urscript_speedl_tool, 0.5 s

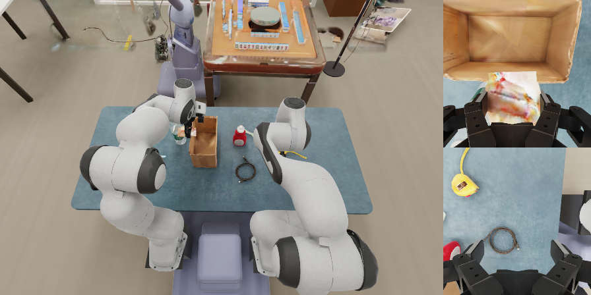R 232 924 498, 1 100 -5, -2 -5 -100, 85. L -181 999 678, -6 100 -1, 0 -1 -100, 59. Camera 1224, -1 87 50, 100 1 0

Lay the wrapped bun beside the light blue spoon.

speedl(in_tool([0.000, 0.000, 0.000, 0.00, 0.00, 0.00]), a=5) # right
rq_move(0) # right
speedl(in_tool([-0.097, 0.067, 0.017, 0.00, 0.00, 0.00]), a=5) # left
rq_move(196) # left
